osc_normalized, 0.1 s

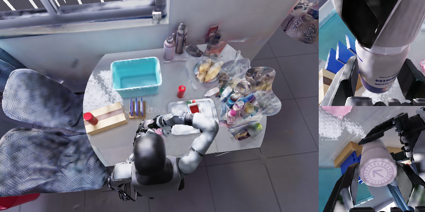R 249 7 147, 17 55 -82, -64 69 33, 46. L 268 35 96, 93 -29 -23, -37 -73 -57, 46. Camera -21 -20 1068, 37 -2 -93, -8 -100 -1

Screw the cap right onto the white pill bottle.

[0.003, 0.003, -0.005, 0.000, 0.000, 0.000, 1.00, 0.000, 0.003, -0.001, 0.000, 0.000, 0.000, 1.00]
